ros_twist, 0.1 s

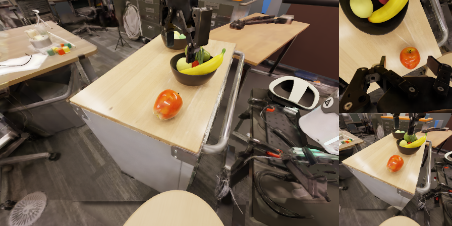R 492 150 153, 3 -1 -100, -81 58 -3, 87. Camera 378 466 310, 27 -61 -75, -92 -40 -1

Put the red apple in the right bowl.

twist: {linear: {x: -0.009, y: 0.143, z: -0.135}, angular: {x: -0.02, y: 0.02, z: 0.87}}
gripper: {position: 0.087}
